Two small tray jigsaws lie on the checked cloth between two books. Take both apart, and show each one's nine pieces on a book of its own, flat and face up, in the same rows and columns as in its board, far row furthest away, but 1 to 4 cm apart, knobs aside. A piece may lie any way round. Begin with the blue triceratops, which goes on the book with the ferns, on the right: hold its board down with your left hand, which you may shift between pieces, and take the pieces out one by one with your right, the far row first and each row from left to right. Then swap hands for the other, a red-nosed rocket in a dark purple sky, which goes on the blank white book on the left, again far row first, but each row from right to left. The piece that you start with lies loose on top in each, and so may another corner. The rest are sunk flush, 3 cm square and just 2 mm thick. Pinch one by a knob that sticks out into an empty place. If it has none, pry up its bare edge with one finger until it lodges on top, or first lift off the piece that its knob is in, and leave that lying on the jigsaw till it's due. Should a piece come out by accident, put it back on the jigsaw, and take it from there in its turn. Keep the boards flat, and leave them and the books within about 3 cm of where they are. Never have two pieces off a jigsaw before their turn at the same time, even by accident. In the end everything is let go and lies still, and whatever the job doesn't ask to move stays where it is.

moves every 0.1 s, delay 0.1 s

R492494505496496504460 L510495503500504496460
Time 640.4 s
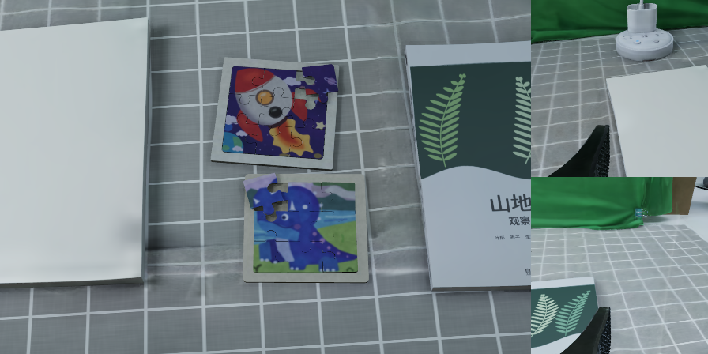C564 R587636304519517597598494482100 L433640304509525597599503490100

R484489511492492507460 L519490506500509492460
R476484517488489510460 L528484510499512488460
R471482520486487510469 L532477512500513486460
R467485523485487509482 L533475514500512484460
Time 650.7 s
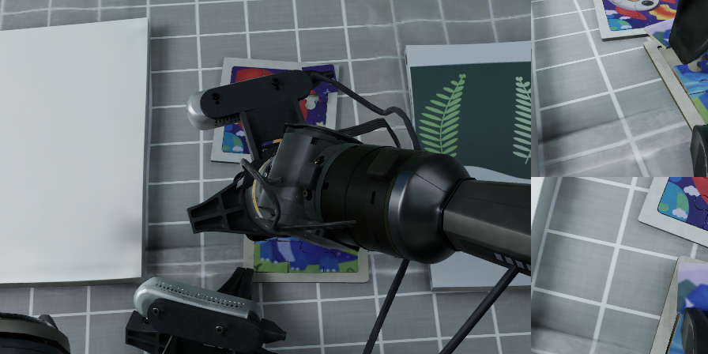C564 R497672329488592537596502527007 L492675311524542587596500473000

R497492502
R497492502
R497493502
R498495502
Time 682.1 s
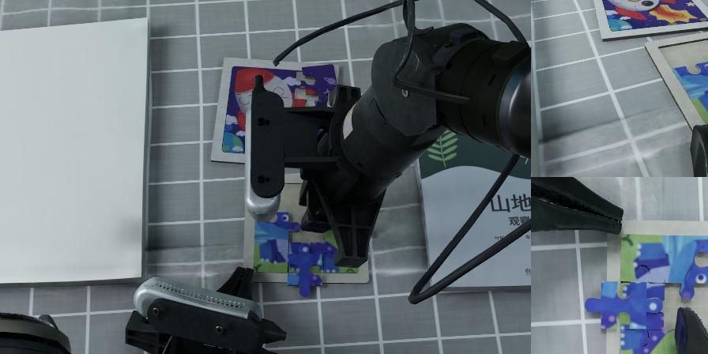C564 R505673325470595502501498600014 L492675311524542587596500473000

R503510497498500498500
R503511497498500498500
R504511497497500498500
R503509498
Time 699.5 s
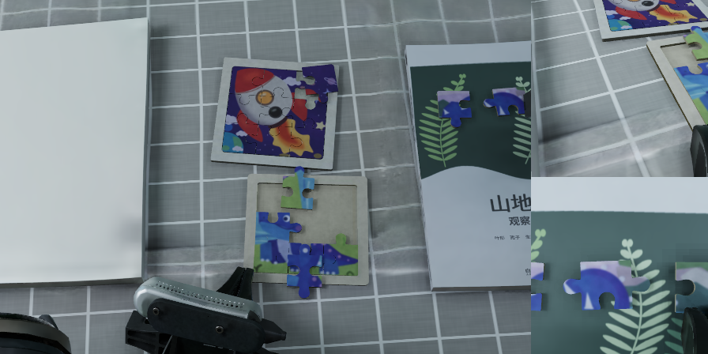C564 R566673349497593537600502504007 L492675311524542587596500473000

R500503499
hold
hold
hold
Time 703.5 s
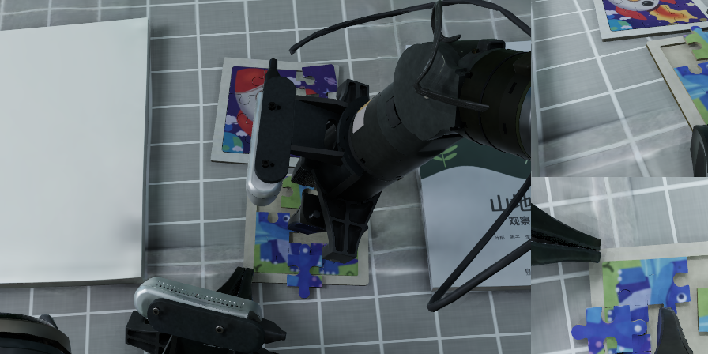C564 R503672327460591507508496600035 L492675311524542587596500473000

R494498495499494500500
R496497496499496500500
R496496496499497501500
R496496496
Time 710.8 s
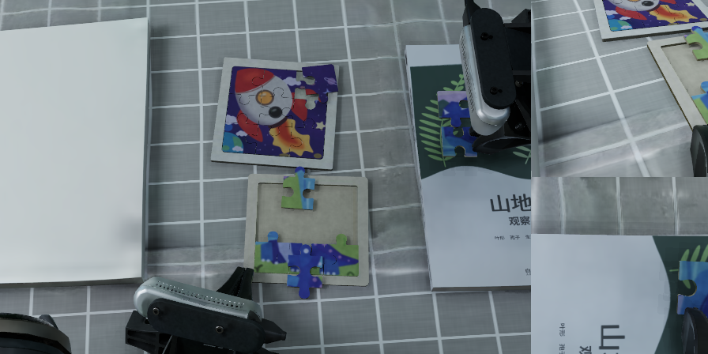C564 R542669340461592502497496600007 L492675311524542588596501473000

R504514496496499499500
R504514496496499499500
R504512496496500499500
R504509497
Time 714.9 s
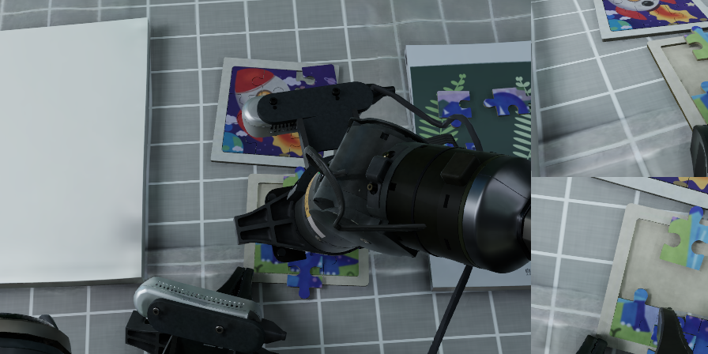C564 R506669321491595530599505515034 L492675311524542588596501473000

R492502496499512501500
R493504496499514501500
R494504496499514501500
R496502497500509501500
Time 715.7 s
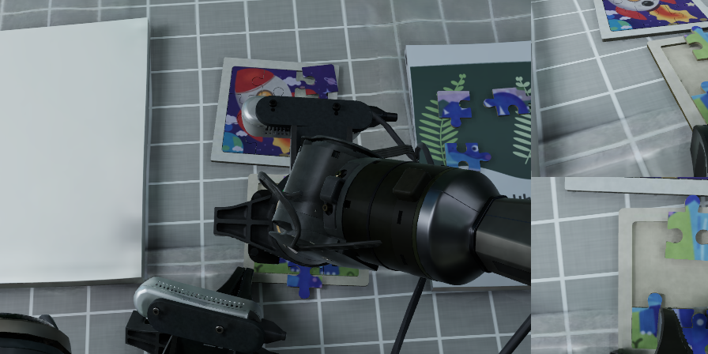C564 R504671320496595530600505496034 L492675311524542588596501473000

R496499499
R497500500
hold
hold
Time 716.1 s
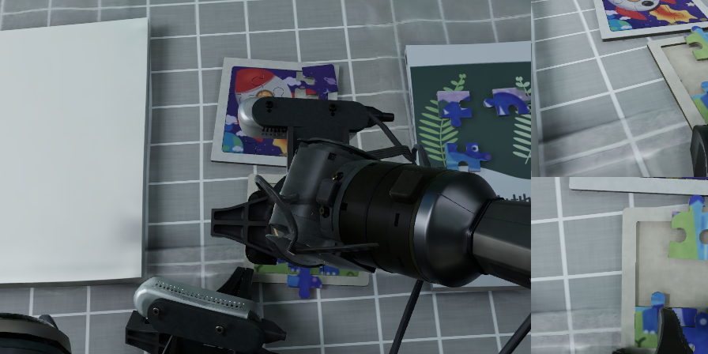C564 R504671320496595531600505497034 L492675311524542588596501473000

hold
hold
R501504499499500500482
R503508498498500499482
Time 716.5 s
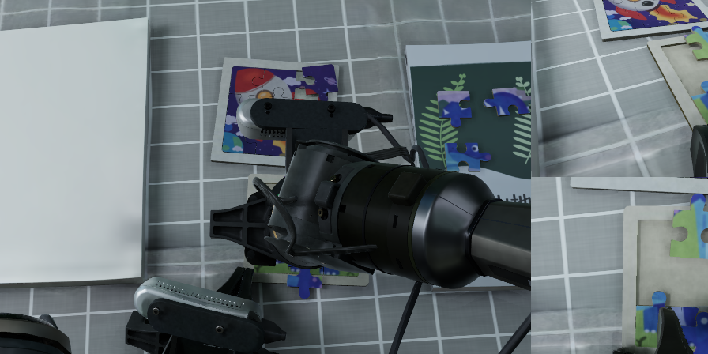C564 R504671320496595531600505497026 L492675311524542588596501473000

R504511498498500498491
R505511497498501497500
R505511497498501497500
R505511497498501498500
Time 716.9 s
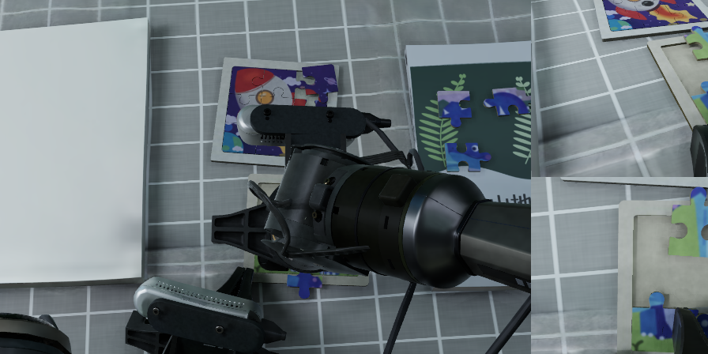C564 R504674319499596529600502496017 L492675311524542588596501473000

R505511497498500498500
R505509497
R504507497
R503505498
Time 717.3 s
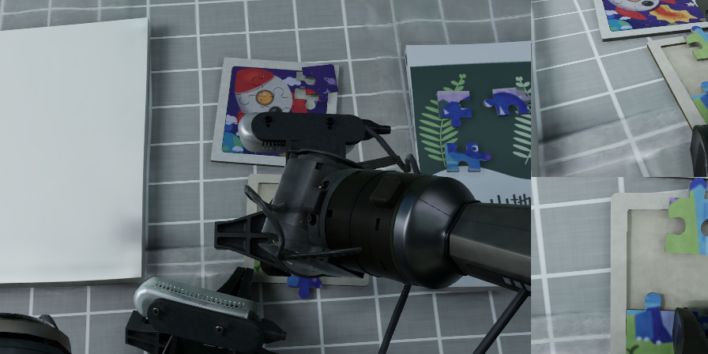C564 R505676319501596528600501496017 L492675311524542588596501473000

R502503498
R502503498
R502503498
R502502499
R501502499
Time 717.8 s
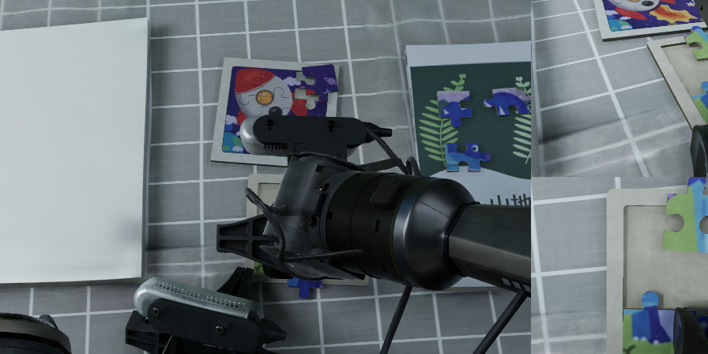C564 R505676319501596528600500496017 L492675311524542588596501473000

R501502499
hold
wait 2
R501501500500501499489
R501501500500501499489
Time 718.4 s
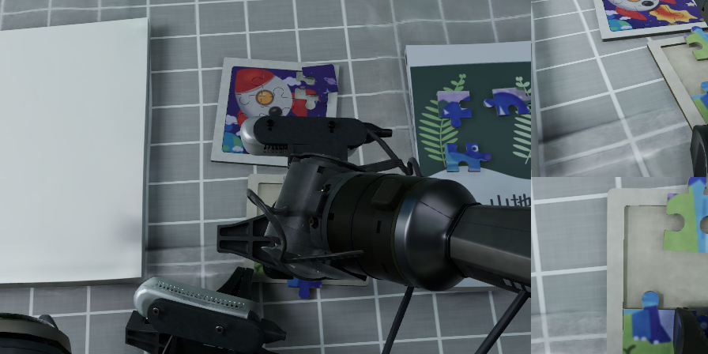C564 R505676319500596528600501496010 L492675311524542588596501473000

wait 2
R500496500500500500500
R498492501501500502500
R496484502502500504500
R494476503504500506500
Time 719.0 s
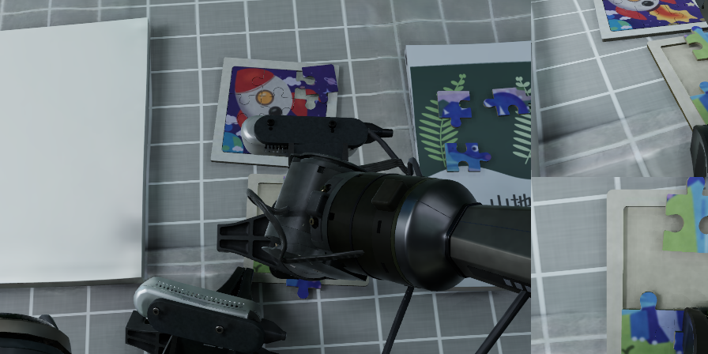C564 R506676319500596528600501496007 L492675311524542588596501473000

R495478503503500505500
R495484502502500504500
R497489502
R497491502
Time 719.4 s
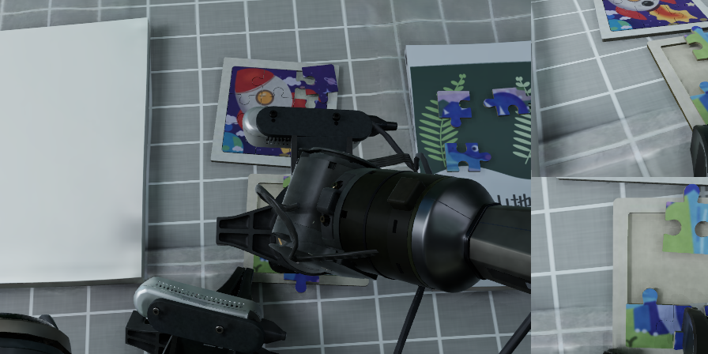C564 R505673319498595530600504496007 L492675311524542588596501473000

R497491502
R497491502
R497492501
R498495501
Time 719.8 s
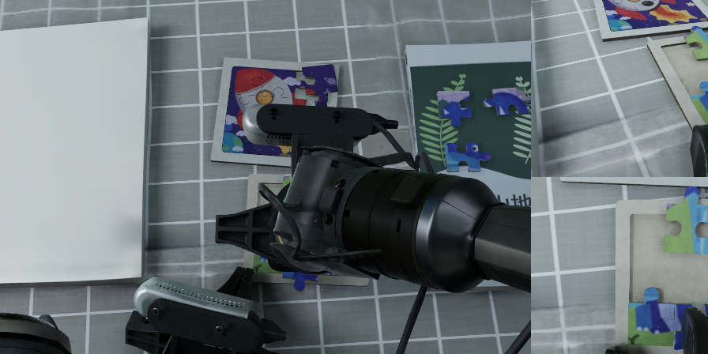C564 R504672319496595530600505496007 L492675311524542588596501473000

R499497501
R498498502
R499498501
hold
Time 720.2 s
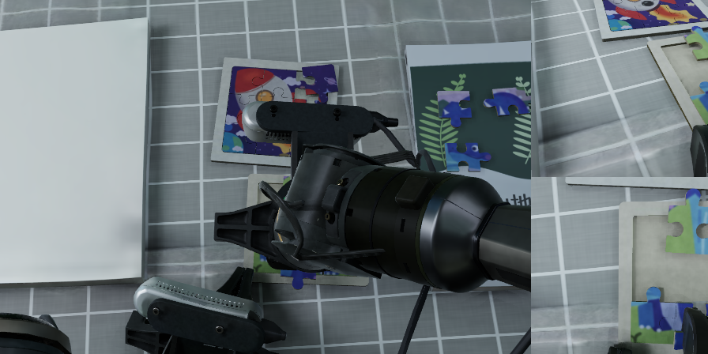C564 R504671319496595531600506496007 L492675311524542588596501473000

hold
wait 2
R511495508501499499500
R522490515501498499500
R533491520
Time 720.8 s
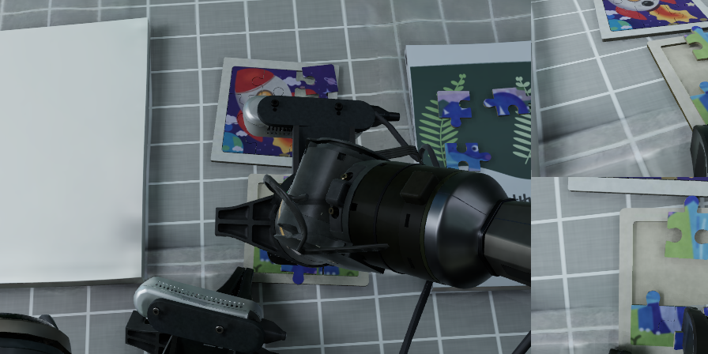C564 R506668322495595532600507497007 L492675311524542588596501473000

R540496520499498498500
R539500517499498497500
R537502517499498498500
R537502518
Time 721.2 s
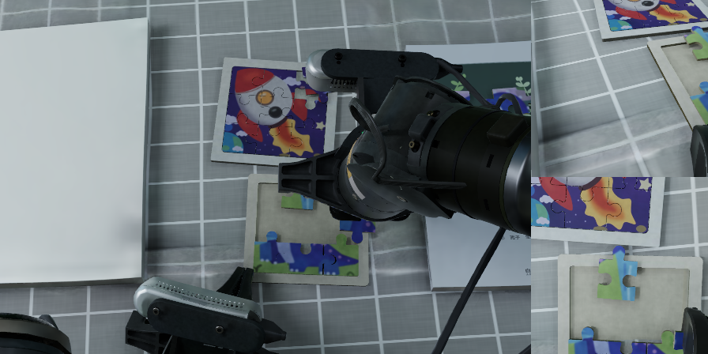C564 R519666329497595531600504498007 L492675311524542588596501473000

R535503517500497500500
R535503517
R536504518
R534504517500498499500
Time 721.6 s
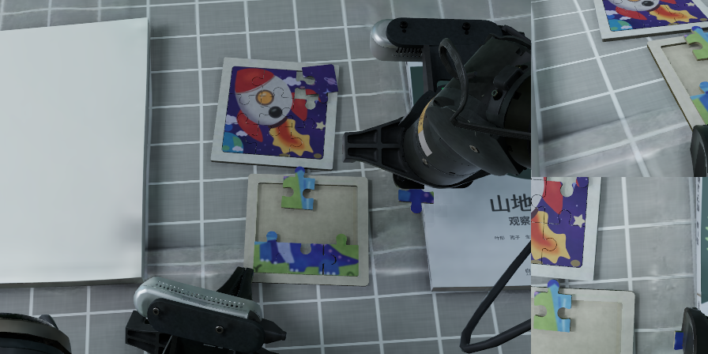C564 R530666334497595531600504499007 L492675311524542588596501473000

R535505517
R535506517500497499500
R533506516
R522505510
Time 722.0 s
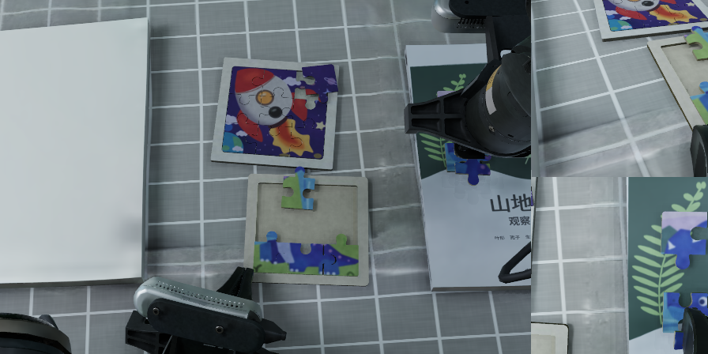C564 R544667342497595530600503501007 L492675311524542588596501473000

R518509507
R516511506500498500500
R516513506
R514513504499498499500
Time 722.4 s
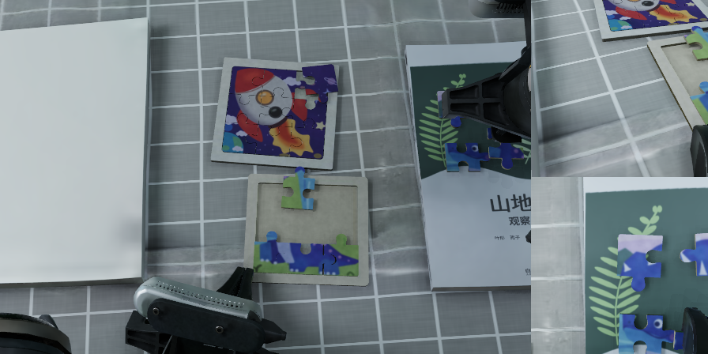C564 R550668345496595531600503502007 L492675311524542588596501473000

R511512503
R508511501
R504512499
R502514497498500499500
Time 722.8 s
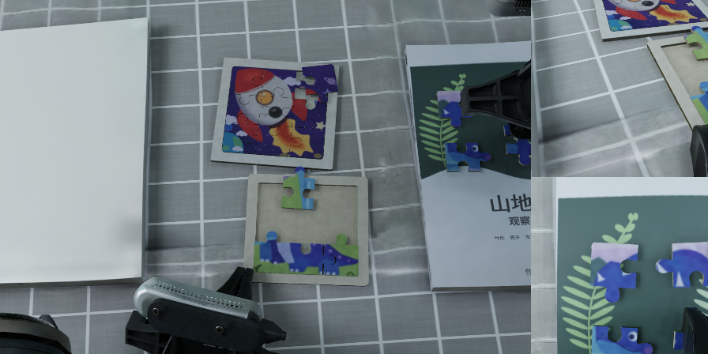C564 R553669346497595531600502504007 L492675311524542588596501473000

R501515496497500499500
R501516495496500499500
R501513496497500499500
R501510497
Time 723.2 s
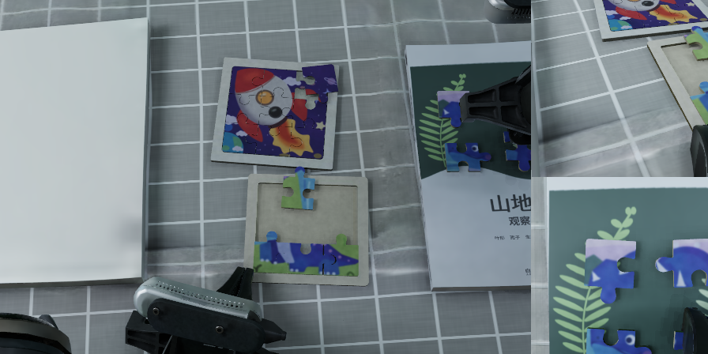C564 R553672345497596529600502504007 L492675311524542588596501473000

R501508497
R500507497
R500507498
R500506498
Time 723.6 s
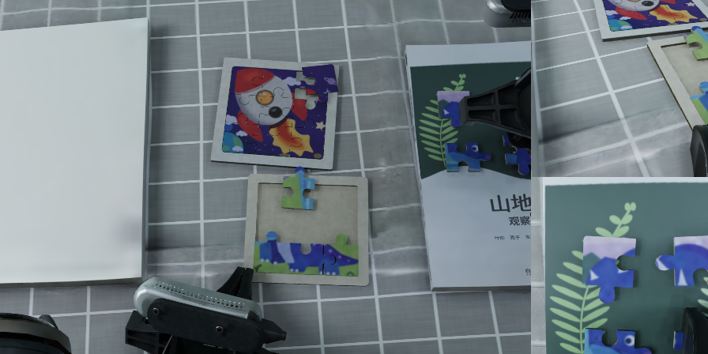C564 R553673345498596528600501504007 L492675311524542588596501473000

R500504499
hold
hold
hold
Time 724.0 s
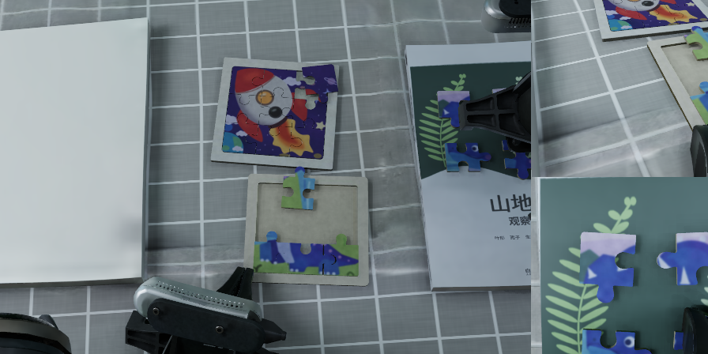C564 R553674345498596527600501504007 L492675311524542588596501473000

hold
R499491502502500501528
R498481504505500502528
R484479503505501502517
R470479500503503502500
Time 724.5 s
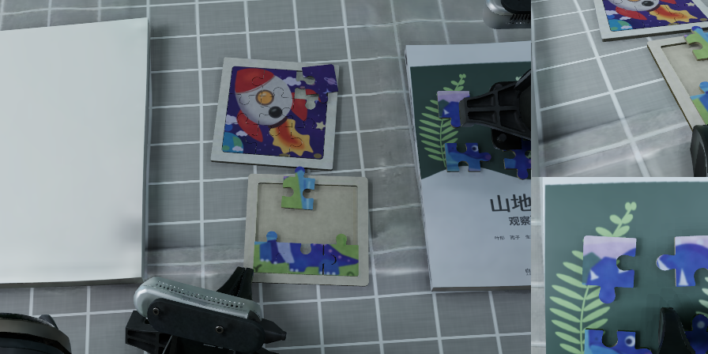C564 R552671345497595530600503503035 L492675311524542588596501473000

R471485499501503501500
R469487497
R465491496500502500500
R460493495500503500500
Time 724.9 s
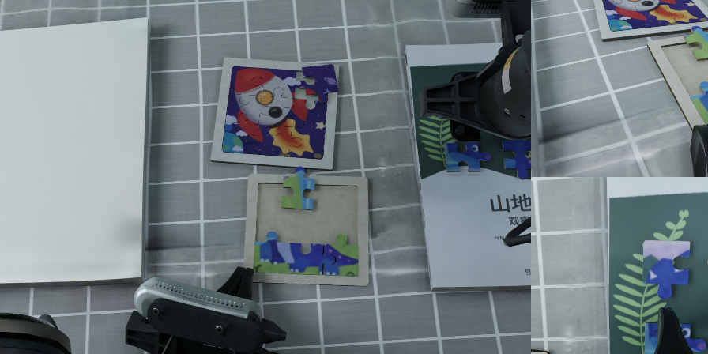C564 R541668345496595532600504500035 L492675311524542588596501473000

R471495496
R472497495
R468498495499502499500
R461498494499503499500
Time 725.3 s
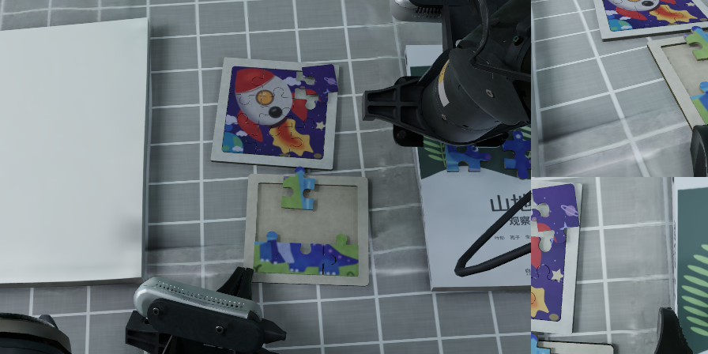C564 R530668343496595531600504498035 L492675311524542588596501473000

R471497495
R471498495
R470499495499502499500
R468500495
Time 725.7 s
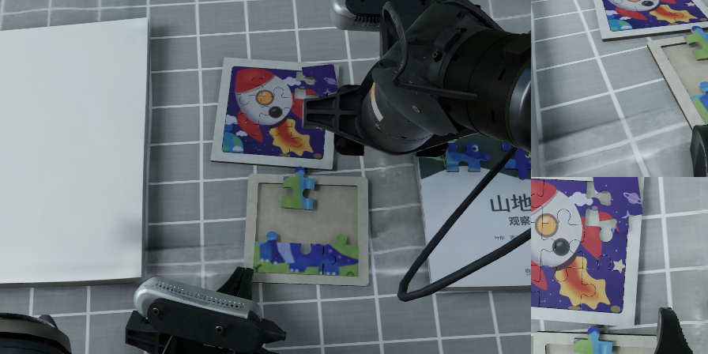C564 R518668341497595531600504496035 L492675311524542588596501473000

R471499495500502500500
R477501495500502499500
R482502496500503499500
R486502497
